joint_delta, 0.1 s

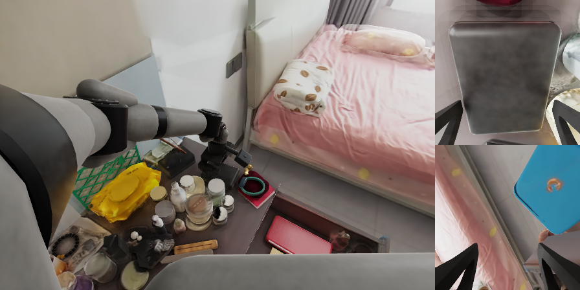R joints -65 94 -121 -117 -119 -24 -49, 158 -455 86, 24 -59 -77, -29 71 -64, 59. L joints -59 14 -83 -63 -9 18 -61, 519 64 40, -6 4 -100, -90 42 7, 88. Torso joints 659. Base. Camera 67 60 625, 69 0 -72, -1 -100 -1

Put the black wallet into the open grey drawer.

R500500500500500500500501 L504497501505497498502501 B500500500
